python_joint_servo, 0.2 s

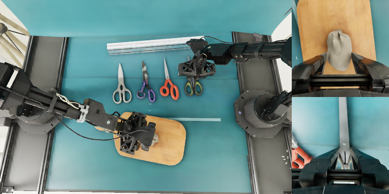R joints -34 10 37 8 42 47, 164 -198 13, -6 5 -100, 4 -100 -5, 21. L joints -13 14 27 -1 19 4, -107 18 50, -12 -48 -87, -96 29 -2, 53. Camera -168 2 806, 29 1 -96, 2 -100 -1
right.servo_j([-0.597, 0.182, 0.644, 0.139, 0.741, 0.829])
right.gripper.move(0.021)
left.servo_j([-0.234, 0.248, 0.475, -0.012, 0.323, 0.075])
left.gripper.move(0.053)

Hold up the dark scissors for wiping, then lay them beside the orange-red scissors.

right.gripper.move(0.034)
left.gripper.move(0.069)
